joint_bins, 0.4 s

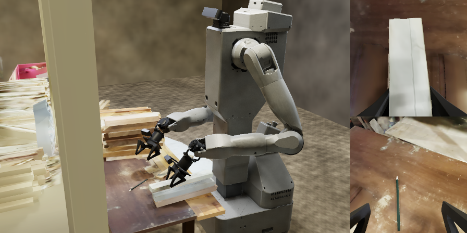R joints 5 -5 26 101 1 -37 5, 542 50 142, 72 43 -54, 51 -86 1, 83. L joints -17 31 -14 -111 49 37 -34, 470 278 93, 67 5 -74, 8 -100 1, 44. Camera 946 1710 979, -31 -89 -34, -94 33 0

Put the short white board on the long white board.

135 129 119 149 126 113 122 241 128 133 126 135 128 119 132 0
